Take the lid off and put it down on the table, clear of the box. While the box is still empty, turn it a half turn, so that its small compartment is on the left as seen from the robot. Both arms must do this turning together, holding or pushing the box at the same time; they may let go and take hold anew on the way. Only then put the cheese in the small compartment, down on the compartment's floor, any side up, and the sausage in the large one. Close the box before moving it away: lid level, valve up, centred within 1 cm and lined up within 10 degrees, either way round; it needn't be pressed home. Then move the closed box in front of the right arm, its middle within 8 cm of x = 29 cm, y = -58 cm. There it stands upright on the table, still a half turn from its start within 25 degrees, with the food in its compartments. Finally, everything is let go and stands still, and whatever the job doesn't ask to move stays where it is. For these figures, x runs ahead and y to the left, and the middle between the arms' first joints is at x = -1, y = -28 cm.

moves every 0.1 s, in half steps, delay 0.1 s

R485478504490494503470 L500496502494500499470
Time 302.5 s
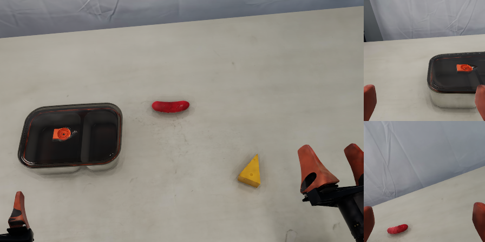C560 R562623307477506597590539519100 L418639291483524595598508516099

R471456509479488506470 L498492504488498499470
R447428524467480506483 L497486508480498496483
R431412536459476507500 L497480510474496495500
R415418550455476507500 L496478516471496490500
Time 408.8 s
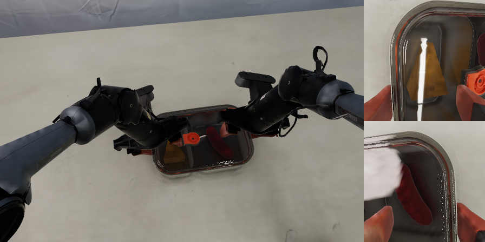C560 R533667337466593510594533509061 L493667329533594510593466516061

R528496481490492503500 L555494515510504503500
R536496482496496503500 L563494516512504501500
R542496483 L569494516514502502500
R545496481500500504500 L571494515514504500500
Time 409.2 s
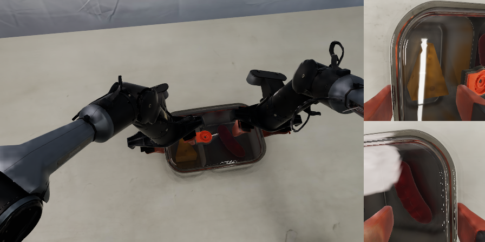C560 R540667337466594507594533510061 L501667330531594511593467515061

R545496479 L571494515514502500500
R545496479499500506500 L571494515516502500500
R544496483501500506500 L571494517516502500500
R542496483501502506500 L571494517516502500500
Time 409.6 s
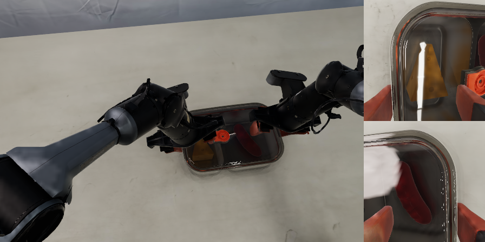C560 R551667338467594511594532510061 L511667331531594514593467514061

R542498483501502506500 L571494517516502500500
R542498483501502506500 L571494517516502500500
R540498483501502506500 L571494515516502500500
R540498483501502508500 L571494515514502498500
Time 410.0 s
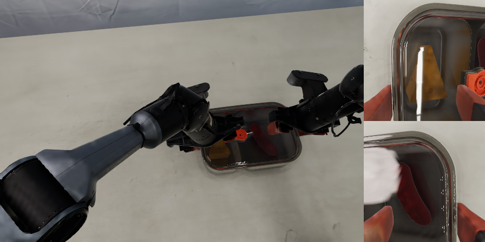C560 R561666338467593515594532509061 L521667332530594518594468513061

R540498483501502508500 L571494517514502498500
R538498483501500508500 L571494517516502500500
R537500480499500508500 L569494516516502500500
R535500480499500508500 L567496514516502500500
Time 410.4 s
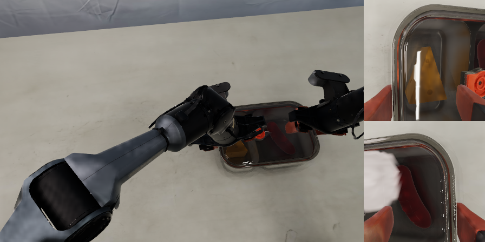C560 R571666339468592521595531508061 L531667333529593522594468512061

R525500479497498510500 L557496513512502499500
R517502480495498509500 L551496512510504499500
R513502479493496511500 L545496514510504499500
R510500481491496511500 L545496514510504499500
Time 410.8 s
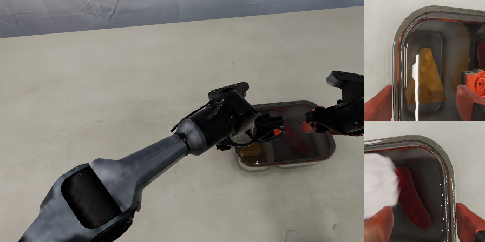C560 R579666339469592525595530507061 L539667334529593524594468511061

R515496480491496511500 L519494510508502499500
R517494480491494511500 L493490507508502499500
R524488481491494509500 L469484506508502499500
R536484484493494507500 L453478508508502499500
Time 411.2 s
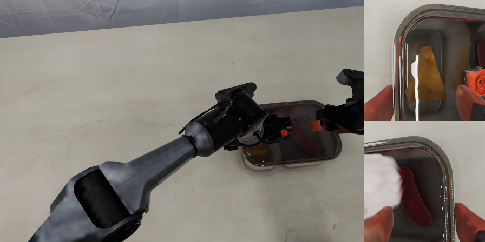C560 R583665340466591524594533507061 L541667333529592525594468510060

R532468484493496505500 L458454515504502498500
R520454482492496503500 L470430518
R508444481492496503500 L477418523502500496500
R507440479492498503500 L477416521
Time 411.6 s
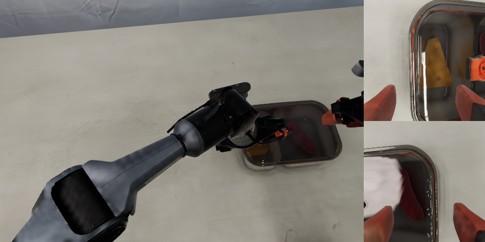C560 R588658341465591523594534509061 L538662331530593523594468508060

R505462478492500503500 L481440522
R503484478492500503500 L483464522
R500500480492500503500 L485480524
R500504480494500503500 L485486524
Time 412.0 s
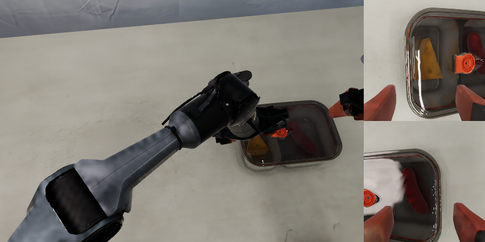C560 R589652341465591523594534509061 L537654331531593522594467508060

R500504482494500503500 L485486524
R500504482494500501500 L485486526
R500504482494500503500 L485486526
R500504482494500503500 L485486524
R500504482494500501500 L485486524
R498504482494500503500 L485486526
R498504482494500503500 L487486525
R498504482494500501500 L487486525
R498504482494500503500 L485486524
R498504482494500503500 L485486524
R498504482494500503500 L487486525
R498504482494500503500 L487486525
R498504482494500503500 L485486524
R498504482494500503500 L485486524
R500504484494500501500 L487486525
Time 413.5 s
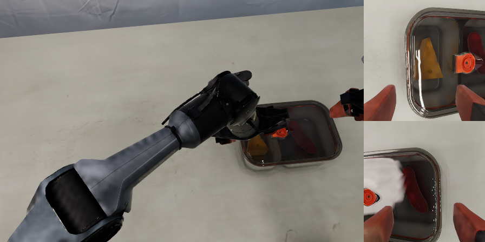C560 R589651340464591522593535508061 L537654331531593521594467508060

R499506488 L487486525
R499504492 L485486524
R499504494 L485486526
R499504494 L487486525
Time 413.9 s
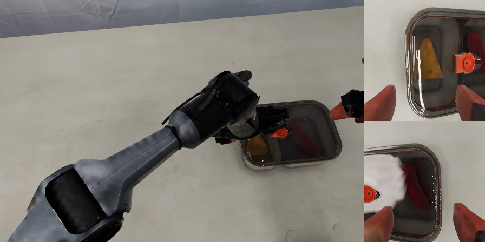C560 R589652339464591521593535508061 L537654331531593521594467508060

R499504494 L487486525
R499504494 L485486524
R499504494 L485486524
R498502496 L485486524
R500502496 L487486525
L485486524
L487488523
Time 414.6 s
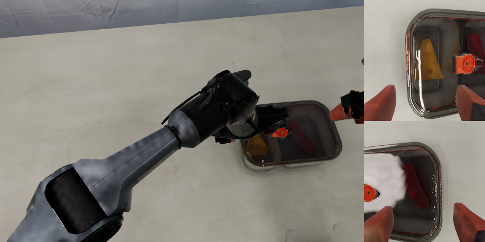C560 R589652339464591521593535508061 L537654331531593522594467508060

L489488521
L490488519
L490490519
L492490519
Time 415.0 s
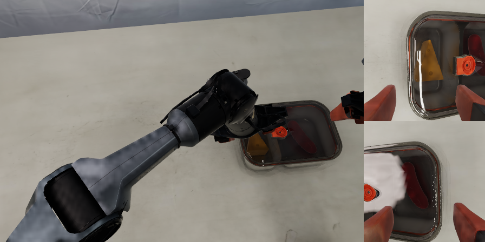C560 R589652339464591521593535508061 L536654332531593522594467508060

L492488519
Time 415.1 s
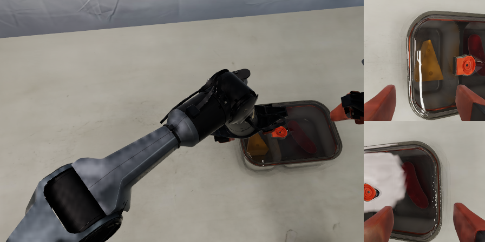C560 R589652338464591520593535508061 L536654332531593522594467508060

done
